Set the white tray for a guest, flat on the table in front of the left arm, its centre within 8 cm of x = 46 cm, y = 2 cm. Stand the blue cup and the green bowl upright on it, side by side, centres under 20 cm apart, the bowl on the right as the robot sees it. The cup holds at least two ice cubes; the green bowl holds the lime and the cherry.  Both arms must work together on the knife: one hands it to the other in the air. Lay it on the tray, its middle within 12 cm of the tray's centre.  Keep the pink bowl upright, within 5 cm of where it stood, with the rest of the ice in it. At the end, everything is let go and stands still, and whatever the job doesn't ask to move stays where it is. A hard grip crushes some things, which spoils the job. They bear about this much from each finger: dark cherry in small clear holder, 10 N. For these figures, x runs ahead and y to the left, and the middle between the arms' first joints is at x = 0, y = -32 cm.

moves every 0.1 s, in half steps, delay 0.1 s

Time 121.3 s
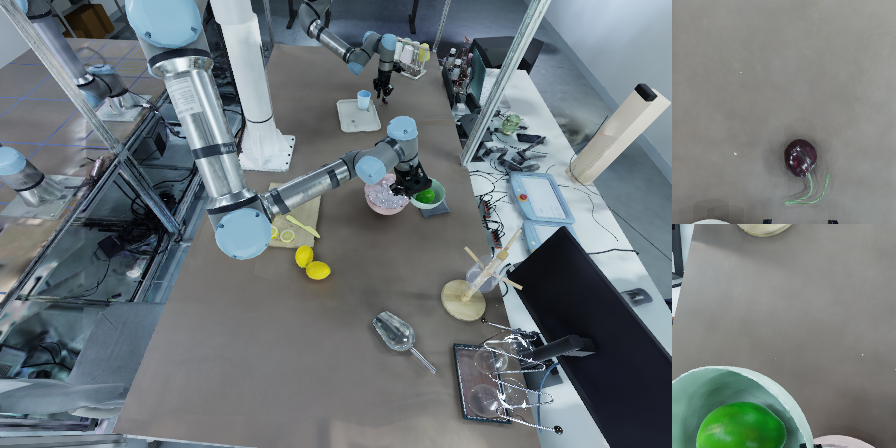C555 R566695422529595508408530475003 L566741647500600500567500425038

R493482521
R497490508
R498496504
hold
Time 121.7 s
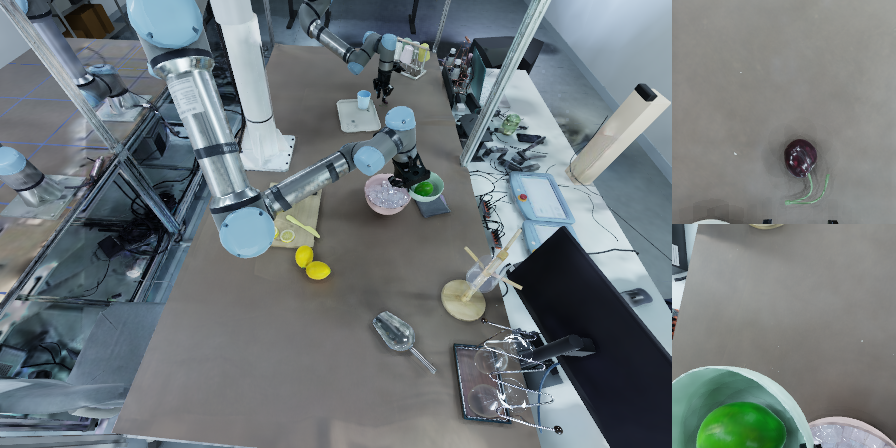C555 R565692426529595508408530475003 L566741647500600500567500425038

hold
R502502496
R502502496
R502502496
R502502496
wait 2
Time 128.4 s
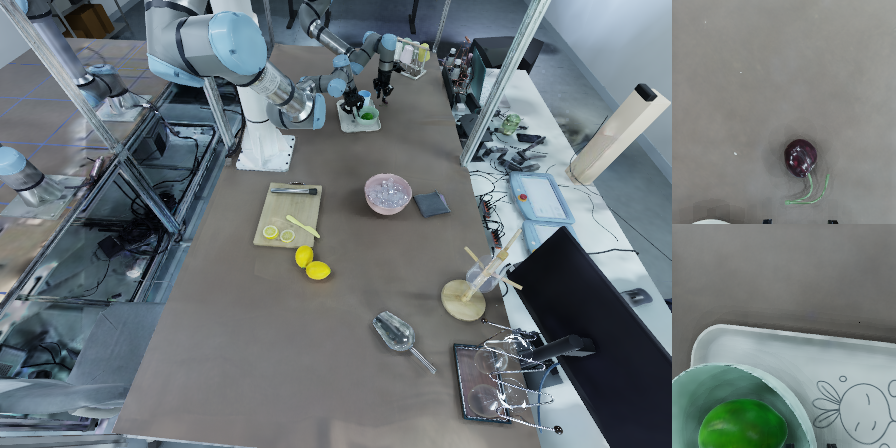C555 R528739604529595508408530475021 L566741647500600500567500425038

hold
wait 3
R487456489
R474414476498498500500
R464388442496490500500
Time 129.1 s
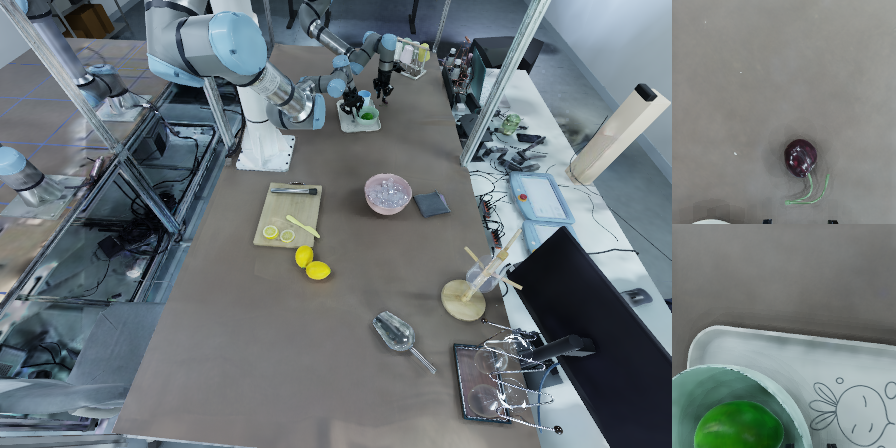C555 R528739603529595508408530475021 L566741647500600500567500425038

R457376411492484503500
R455376383488478503500
R467406400490482503500
R470408390488482503500
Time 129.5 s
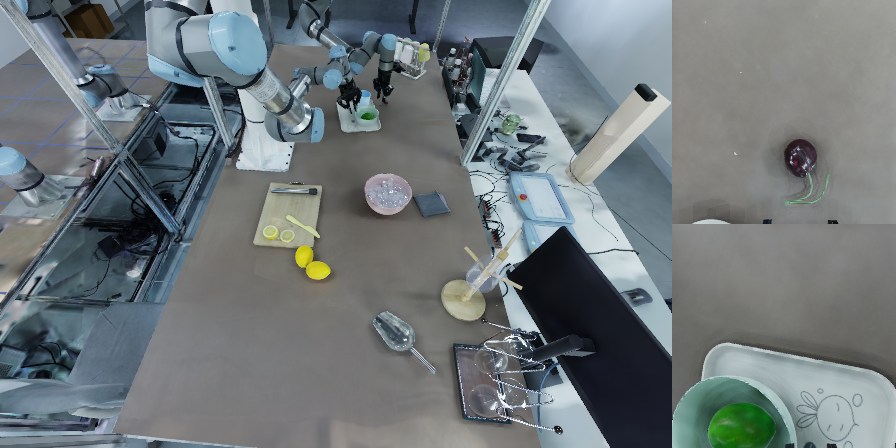C555 R523725595528596507409529469021 L566741647500600500567500425038

R470408384488480503505
R466400370486478503505
R464392360486476503507
R472414390490480503507
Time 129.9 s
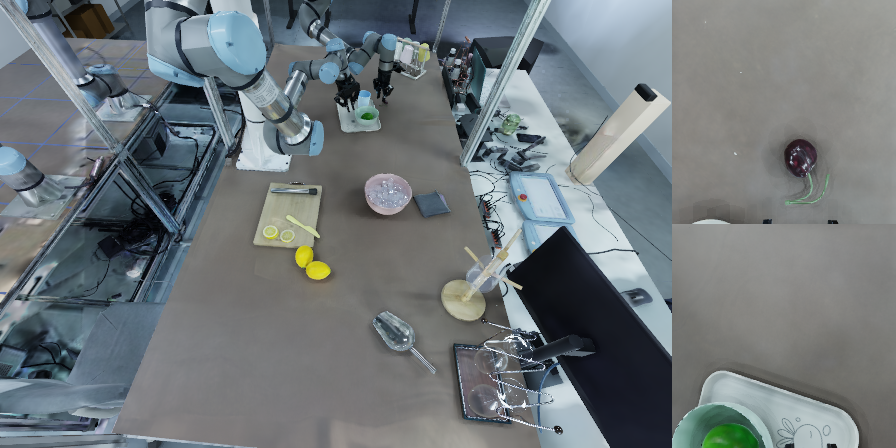C555 R519714581526596504412526460023 L566741647500600500567500425038

R470412386490480503500
R469408382488480503509
R464400370486478503508
R462392360486476503507
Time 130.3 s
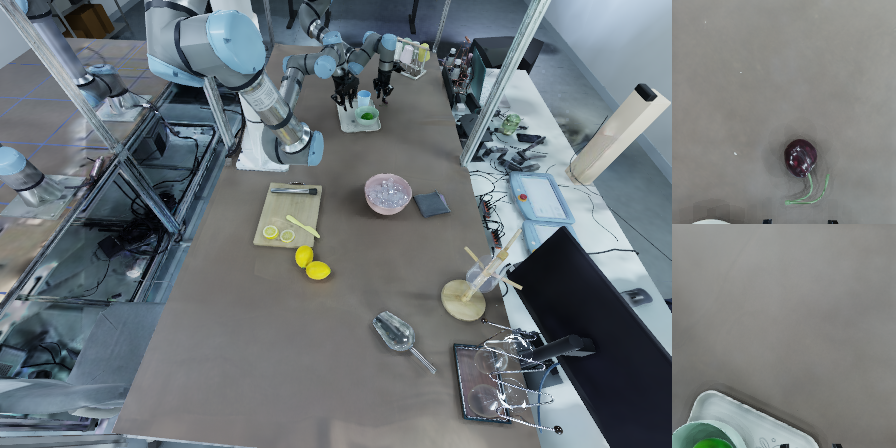C555 R515704567525597501416522451028 L566741647500600500567500425038

R470416390490480503507
R470412386490480503500
R469410382488480503500
R466400370486478503500
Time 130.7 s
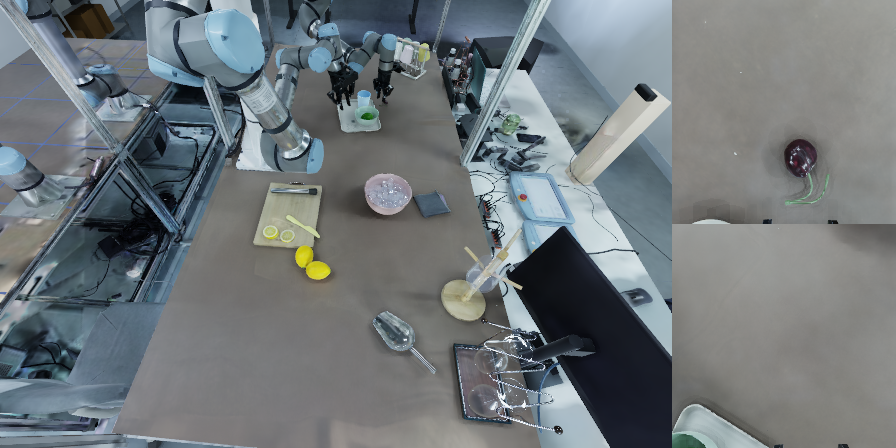C555 R511692552524597498420519442035 L566741647500600500567500425038

R472420396490482503500
R481442425492488503500
R489466457496492500500
R494482478
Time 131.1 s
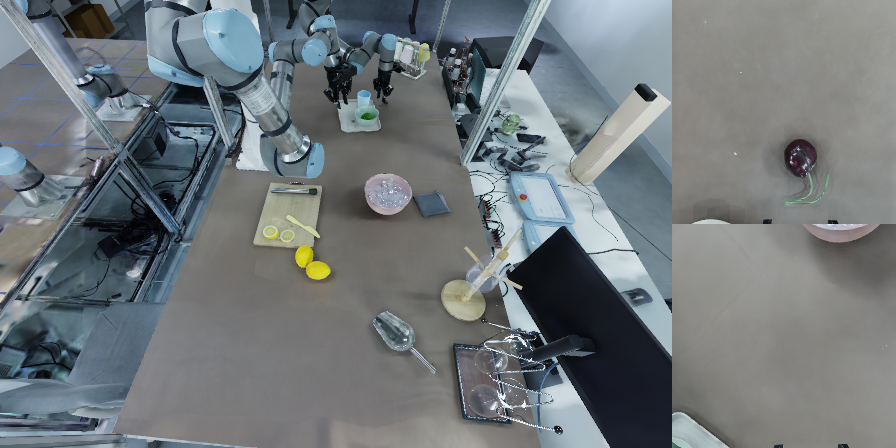C555 R507683540523597496425515436035 L566741647500600500567500425038

R499490490
R502494496
R502496498
hold
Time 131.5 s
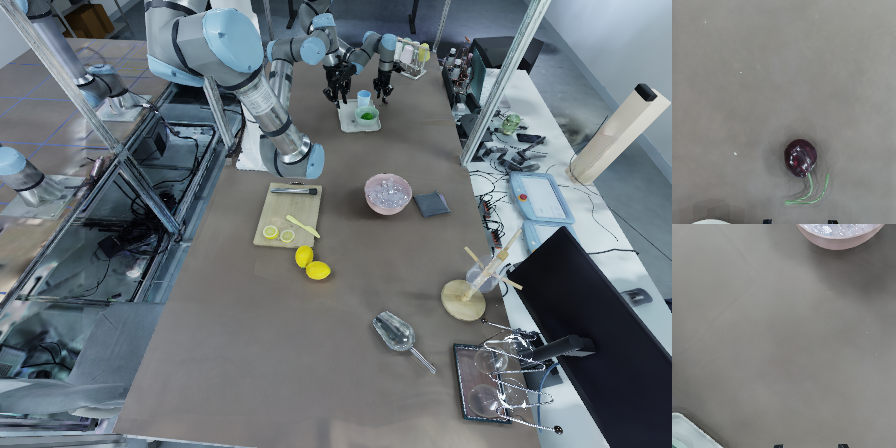C555 R507681538523597495426514435035 L566741647500600500567500425038

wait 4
R498508498
R491528487
R478560468498498502500
R462594445496496502500
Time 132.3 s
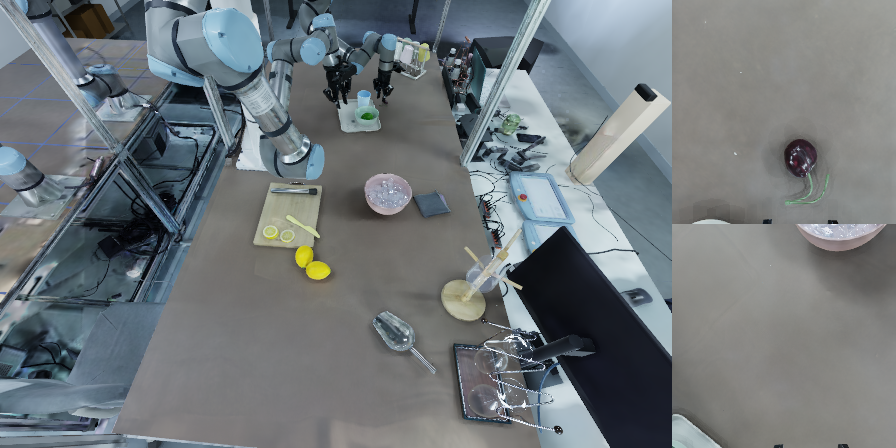C555 R507682537523597495426515435035 L566741647500600500567500425038

R442628418494494502500
R424656391494492502500
R406674362492490503500
R388684334492488505500
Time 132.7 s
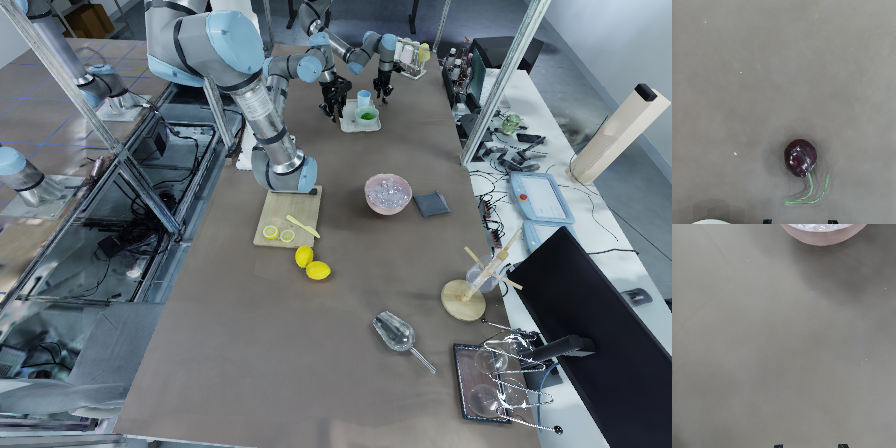C555 R501696528523597494427513433035 L566741647500600500567500425038

R408640364492490503500
R396636345492488503500
R387628326492488503500
R371624297492486503500
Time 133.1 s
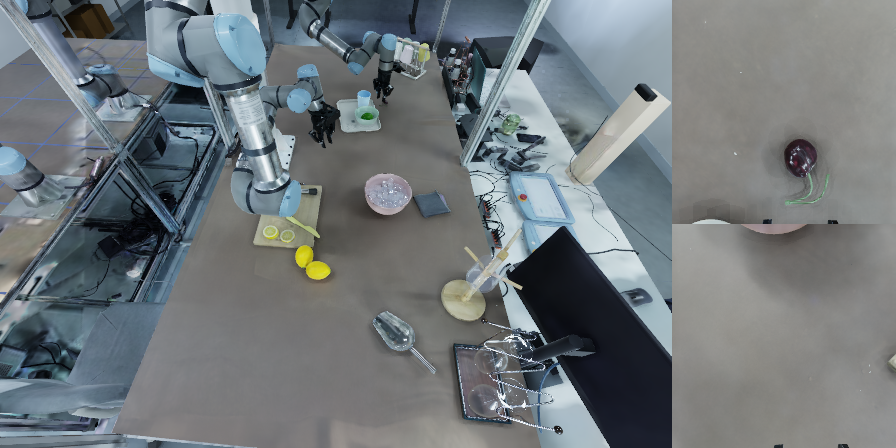C555 R489716510522597491430509429035 L566741647500600500567500425038

R396594335494488502500
R391580319492486503500
R390560309492486503500
R383546292492484503500
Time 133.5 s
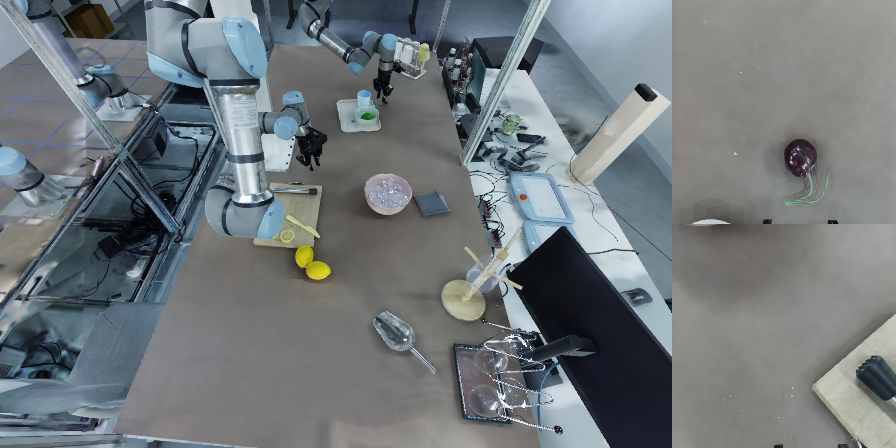C555 R476729488521597489433507426035 L566741647500600500567500425038

R384528280492484503500
R390506283492484503500
R403486296492484503500
R419470317494484502500
